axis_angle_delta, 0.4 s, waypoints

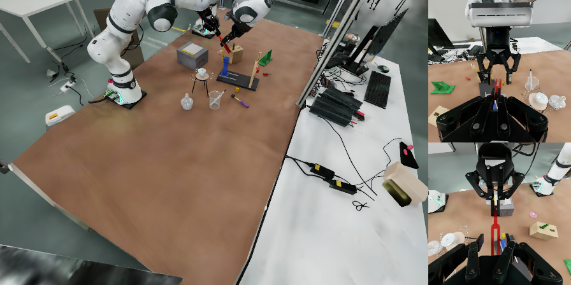R 407 -42 275, -60 12 -79, 19 98 0, 58. L 349 -28 310, 79 -16 -59, -20 -98 0, 9. Camera 860 -1147 876, -22 54 -81, 89 46 7

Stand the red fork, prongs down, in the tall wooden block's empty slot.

right position: 3.1 -0.4 4.0; rotation: 0.68 0.56 -0.47 0.3; gripper: 5.8
left position: 0.5 2.7 0.7; rotation: 0.47 0.86 -0.19 5.1; gripper: 0.0
